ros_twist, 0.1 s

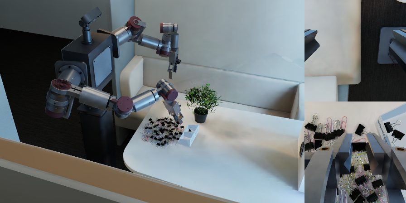R 481 29 74, 17 40 -90, 89 -45 -3, 17. L 311 463 109, -1 -1 -100, -2 -100 1, 82. Camera 858 -1477 1267, -28 78 -56, 94 34 0

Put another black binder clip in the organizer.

right_twist: {linear: {x: 0.113, y: -0.002, z: -0.023}, angular: {x: 0.10, y: -0.25, z: 0.42}}
right_gripper: {position: 0.003}
left_twist: {linear: {x: 0.000, y: 0.000, z: 0.000}, angular: {x: 0.00, y: 0.00, z: 0.00}}
left_gripper: {position: 0.082}
